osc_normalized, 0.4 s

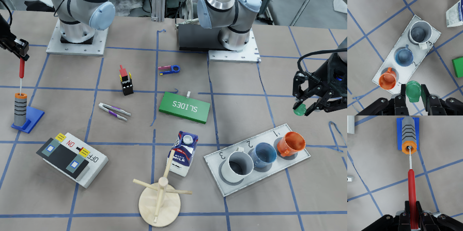R 341 -428 212, -16 7 -98, -35 -94 -1, 13. L 578 375 314, 0 0 -100, -55 -83 0, 27. Camera 881 -1 772, -51 8 -86, 2 100 8

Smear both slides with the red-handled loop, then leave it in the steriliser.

[0.081, -0.030, -0.098, 0.000, 0.000, 0.000, 1.00, 0.000, 0.000, 0.000, 0.000, 0.000, 0.000, 1.00]
